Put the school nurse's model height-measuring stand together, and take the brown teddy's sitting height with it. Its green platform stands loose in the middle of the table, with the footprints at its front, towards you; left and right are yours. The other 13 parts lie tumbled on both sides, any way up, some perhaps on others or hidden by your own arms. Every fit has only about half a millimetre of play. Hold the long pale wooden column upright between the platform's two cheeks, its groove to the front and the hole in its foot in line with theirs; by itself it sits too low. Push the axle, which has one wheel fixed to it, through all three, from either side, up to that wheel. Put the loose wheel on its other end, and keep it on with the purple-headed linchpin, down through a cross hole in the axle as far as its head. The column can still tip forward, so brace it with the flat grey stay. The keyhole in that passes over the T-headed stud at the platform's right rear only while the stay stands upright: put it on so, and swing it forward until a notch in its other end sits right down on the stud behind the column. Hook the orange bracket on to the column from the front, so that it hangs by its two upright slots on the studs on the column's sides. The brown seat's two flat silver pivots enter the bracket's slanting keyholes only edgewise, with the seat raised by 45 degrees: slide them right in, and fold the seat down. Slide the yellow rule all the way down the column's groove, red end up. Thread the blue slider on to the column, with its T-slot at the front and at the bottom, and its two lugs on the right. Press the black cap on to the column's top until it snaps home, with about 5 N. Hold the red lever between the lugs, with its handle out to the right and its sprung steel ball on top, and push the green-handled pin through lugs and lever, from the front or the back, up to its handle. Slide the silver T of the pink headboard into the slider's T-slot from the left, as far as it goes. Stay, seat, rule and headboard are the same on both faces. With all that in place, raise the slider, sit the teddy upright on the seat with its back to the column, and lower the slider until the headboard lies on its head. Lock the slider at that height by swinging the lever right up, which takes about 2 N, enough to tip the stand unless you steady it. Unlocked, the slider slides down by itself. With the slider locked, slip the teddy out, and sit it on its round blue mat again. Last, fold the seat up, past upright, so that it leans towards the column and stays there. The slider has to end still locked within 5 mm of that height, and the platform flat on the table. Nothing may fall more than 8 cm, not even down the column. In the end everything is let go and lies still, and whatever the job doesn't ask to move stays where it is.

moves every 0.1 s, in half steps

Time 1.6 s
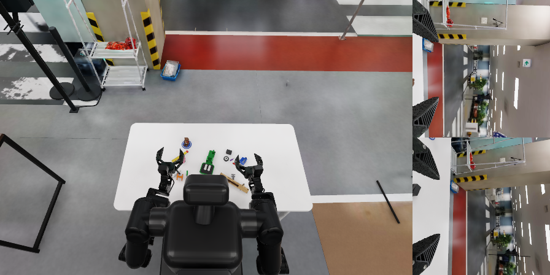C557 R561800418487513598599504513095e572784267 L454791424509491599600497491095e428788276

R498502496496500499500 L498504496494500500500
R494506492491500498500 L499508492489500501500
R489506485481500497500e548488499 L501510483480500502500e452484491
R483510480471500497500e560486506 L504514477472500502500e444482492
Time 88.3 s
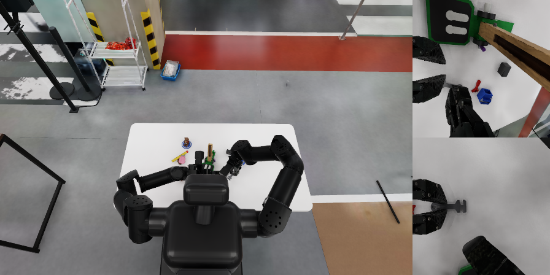C557 R547846400502600499423503563010e592719363 L524838399561572534579444474021e410767342

hold
hold
R497500500500502500514
R497500500500502500513
R498500499498500499511
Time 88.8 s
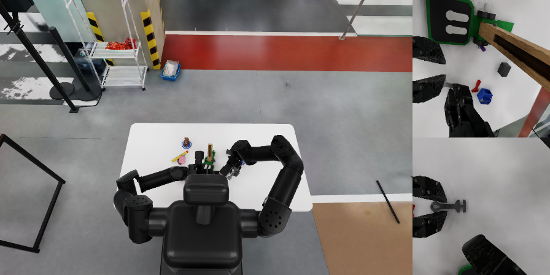C557 R546846400503600498423503564019e592719363 L524838399561572534579444474021e410767342

R500498500500500500505
hold
hold
hold
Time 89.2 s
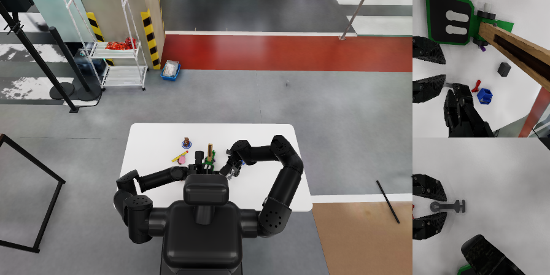C557 R546846400502600498423503564022e592719363 L524838399561572534579444474021e410767342

hold
R500490503 L491494505
R502478504 L481488510
R503472503501500498500 L467482514
R501476498503500497500 L463482513
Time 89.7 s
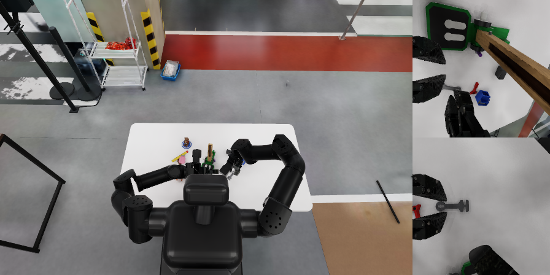C557 R546842401503600500423503564022e593716362 L520835400561572534579445474021e407765341

R501482496 L464486512
R504486495503500497500 L476488506
R503492497509500492500 L482490503
R498498493512498489500 L485492503
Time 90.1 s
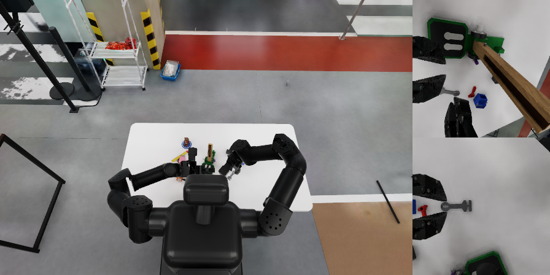C557 R547840401507600505424502564022e593714362 L514834402561572534579445474021e403762341

R492500491512496489500 L485492503
R495502493508498494500 L493494502
R496502492513498490500
R499502492523498482500
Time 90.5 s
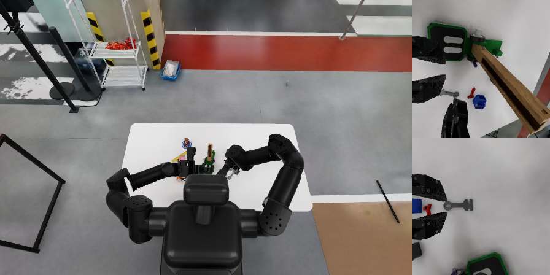C557 R547839402515598516424501565022e589714364 L513833402561572534579445474021e402762340

R491504479524494481500
R490506478524494481500
R494508479521496481500
R493508481520496483500
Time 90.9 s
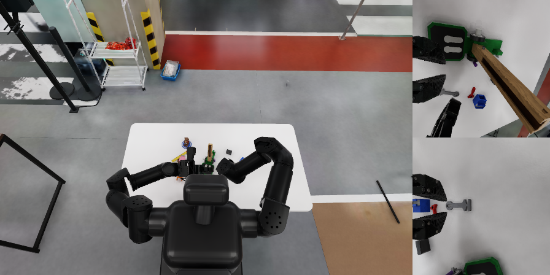C557 R546839400527590534423499564022e579717368 L513833402561572534579445474021e402762340

R494506485514496486500
R494506485508496491500
R499504492e496518499
R501506493e507514498
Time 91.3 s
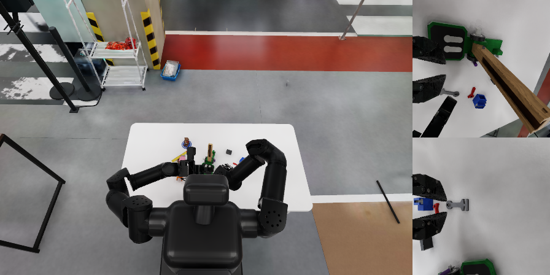C557 R545839399531586540421499562022e573721369 L513833402561572534579444474021e402762340

R505506494
hold
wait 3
R503510503
R506520505497502500500
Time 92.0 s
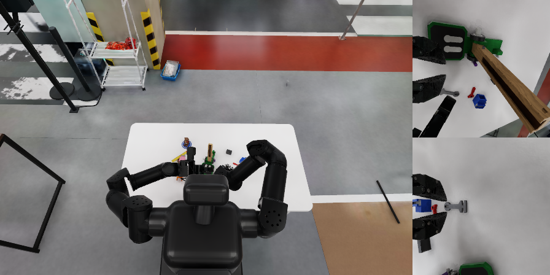C557 R545841399531587539422500562022e574723369 L513833402561572534579444474021e402762340

R506516505
R506514505
R505516504
R506518502
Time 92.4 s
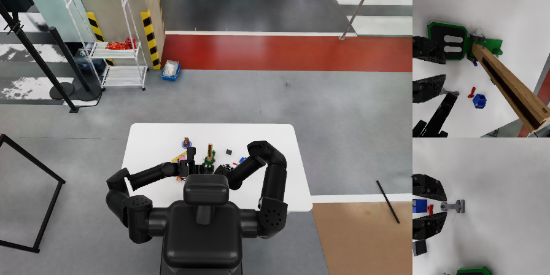C557 R546844400531587539422500563022e575725368 L513833402561572534579444474021e402762340

R504512501e512518495
R504508501e514516493
R506510500
R505510504
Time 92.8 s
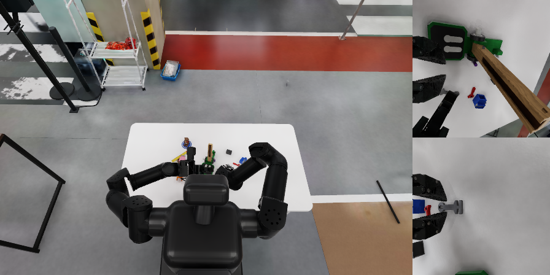C557 R547845400531587538422500563022e576727367 L513833402561572534579444474021e402762340

R505510504
R502506501
R498502499
R498500499500500500478
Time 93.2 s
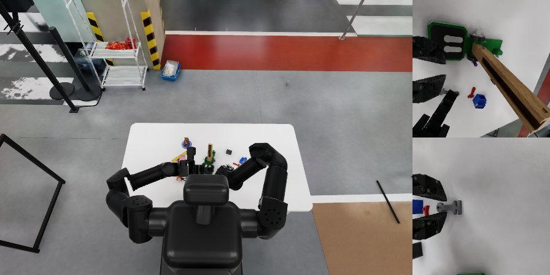C557 R547846401531587538422500563019e576728367 L513833402561572534579444474021e402762340

R498500499500500500478
R498500499500500500484
R500500497500500500490
R500500497500500500490
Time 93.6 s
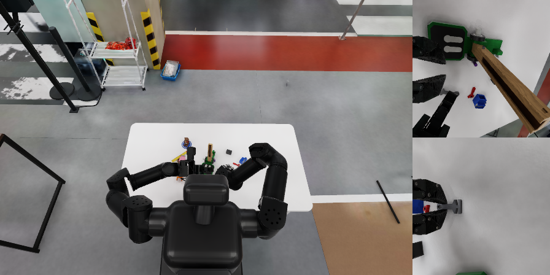C557 R547846401531587539422500563011e576728367 L513833402561572534579444474021e402762340

R500502497500500500490
hold
hold
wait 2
R502486501 L494502508
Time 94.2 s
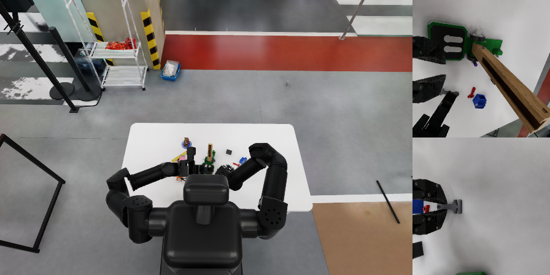C557 R547846400531587539422500563011e577727367 L513833402561571534579444474021e402761341

R502472504 L489506517
R499456510499502504490 L479508534
R498448512499506507490 L473510545
R493462520496512517490 L474506541
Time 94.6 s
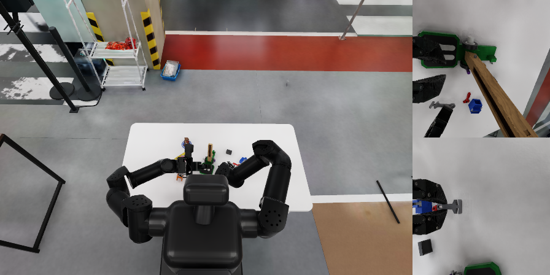C557 R546839401529589536424499565011e581722367 L509834409562571533579444474021e402760342

R487482525494516526490 L478506529
R490490534493520530490 L491502514
R490494534491520532490 L496502505
R490494536493522533490
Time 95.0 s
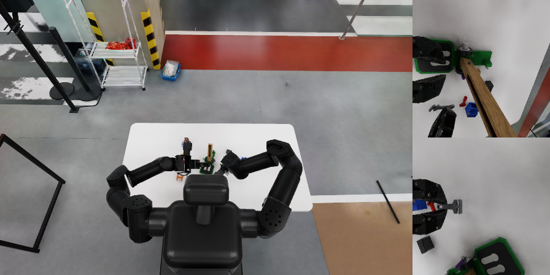C557 R543839405513596527433488573011e592722362 L507835411561571534579444474021e402759343

R490494536494522532490
R492494535491522532490
R492494535491522532490
R493492539493522530490
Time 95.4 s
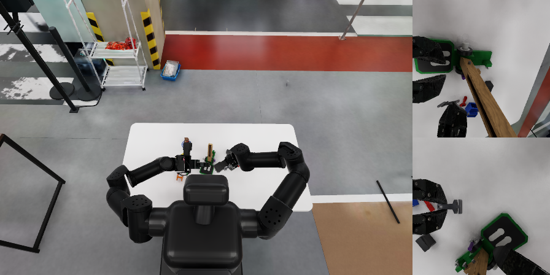C557 R540838410494598519448480583011e600725357 L507835411561571534579444474021e402759343

R492494538491522532490
R493494539493522533490e526528475
R495494537493522530490e522528477
R493496533491522532490
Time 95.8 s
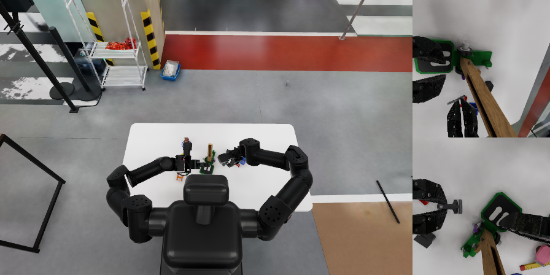C557 R537838416473595514465477591011e604730353 L507835411561571534579444474021e402759343

R492494535491520532490
R499496536491520532490
R496496536493522530490
R496498536491522529490
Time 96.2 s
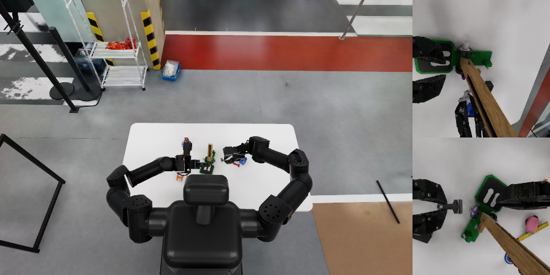C557 R534838420456589513481477596011e605735351 L507835411561571534579444474021e402759343

R490498534490520531490
R490498531491520532490
R491500529491520532490
R493500530490520531490
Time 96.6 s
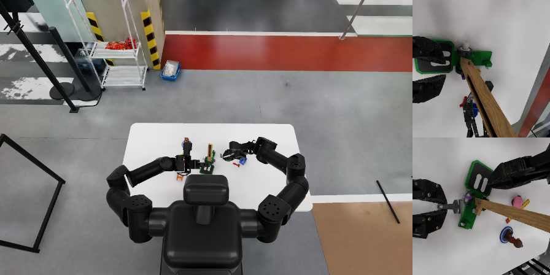C557 R531837426436576514502483599011e602743350 L507835411561571534579444474021e402759343

R490500531490520531490
R487500531490520531490
R488500529490520531490
R491500529491518529490
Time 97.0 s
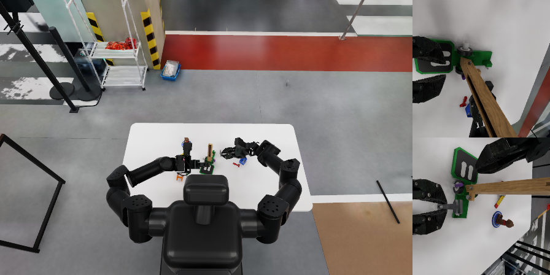C557 R528837432423561519518493598011e596751350 L507835411561571534579444474021e402759343

R491500529491518529490
R495500519496512517490
R490502512498506509490
R488496514499506507490
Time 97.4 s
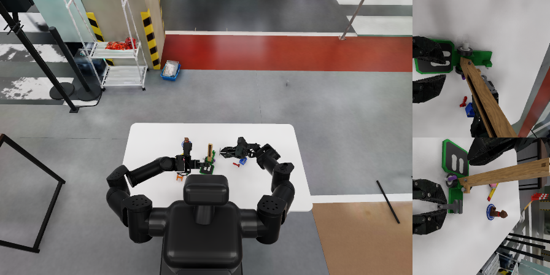C557 R527838435418553522525499597011e589757350 L507835411561571534579444474021e402759343

R486498514498506509490
R493498512499504507490e479514500
R491498508
R488498508
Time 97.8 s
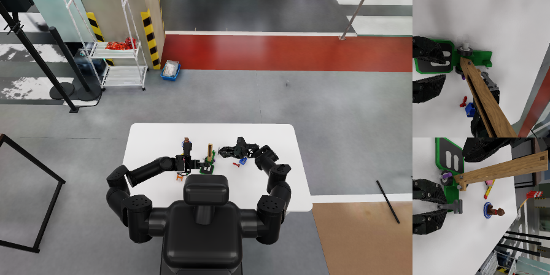C557 R524838436417550523527501596011e585759350 L507835411561571534579444474021e402759343

R488498508
R492498506
R500498506
R503496505
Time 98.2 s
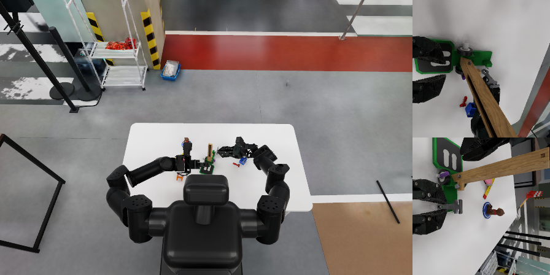C557 R523838436416550524528501596011e584759350 L507835411561571534579444474021e402759343

R502496504
R502496504
R503496505
R502496504
hold
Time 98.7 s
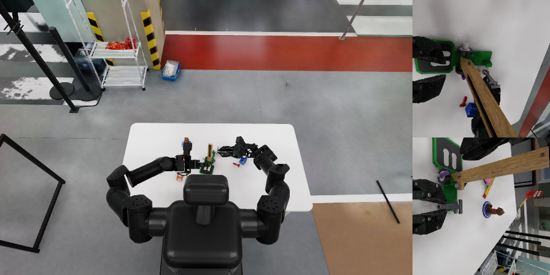C557 R523838437417550524528501596011e584759350 L507835411561571534579444474021e402759343

hold
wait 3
R496500502
R489500504
R485500506501502498490
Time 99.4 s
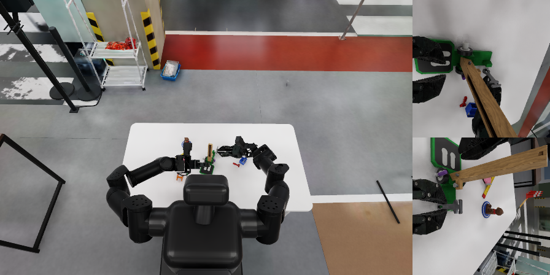C557 R522838438417550524528500596011e584759351 L507835411561571534579444474021e402759343

R489500504
hold
R504504498
R503502500
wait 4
R500502500
R498504499
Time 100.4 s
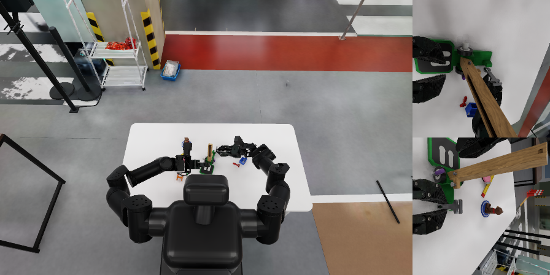C557 R521838438417550525529500596011e584759351 L507835411561571534579444474021e402759343

hold
R497502497
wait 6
R498500499500498500490
R496500499
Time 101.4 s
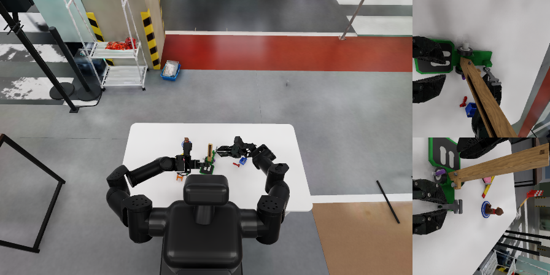C557 R521838437417550524528500596011e584759351 L507835411561571534579444474021e402759343

R494500500
R496500502
hold
hold
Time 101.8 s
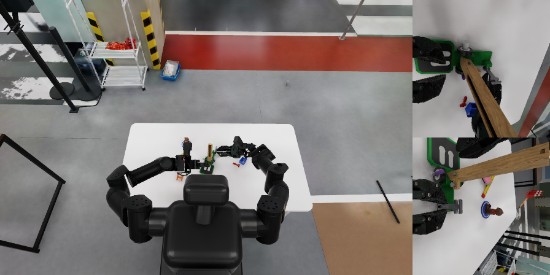C557 R520838438417550524528500596011e583759351 L507835411561571534579444474021e402759343

hold
R499498502
hold
R497498500
R496500502
R496500502
R493500502
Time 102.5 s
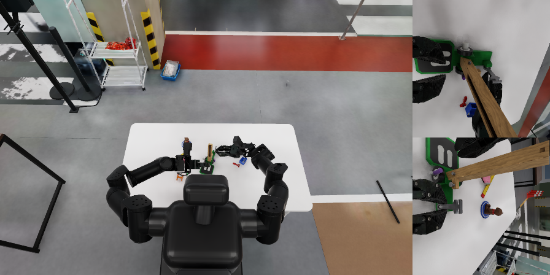C557 R519838438417550524528500596011e582759351 L507835411561571534579444474021e402759343

R490500502
R492500504
hold
hold
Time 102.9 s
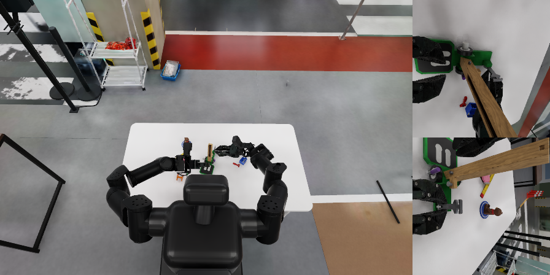C557 R518838438417550524528500596011e581759351 L507835411561571534579444474021e402759343

hold
hold
R501502496514500496490
R502504491531500492490
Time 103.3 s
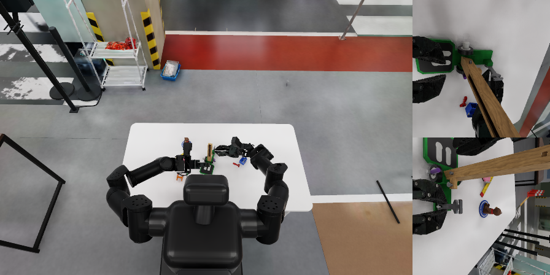C557 R518838439418550528528491596011e584759350 L507835411561571534579444474021e402759343

R506504487535498490490
R506504487535498490490
R503506487535500490490
R503506487535500490490
